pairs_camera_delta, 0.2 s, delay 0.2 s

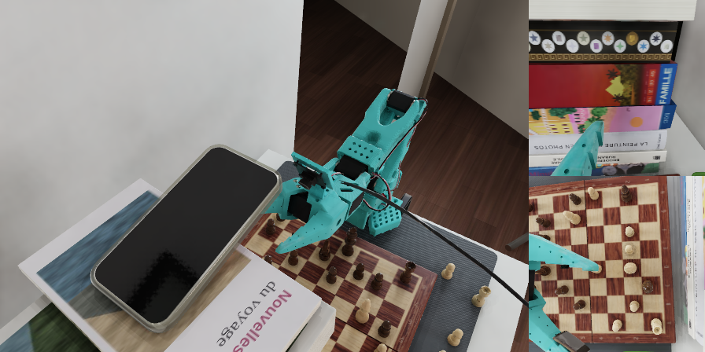R 2 62 437, -61 44 -65, -78 -45 43, 52. Camera 577, 0 -70 -71

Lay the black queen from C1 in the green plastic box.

position x=-28 y=+67 z=+36 rotation rx=+26.8 ry=+17.2 rz=-14.9 grip=-18
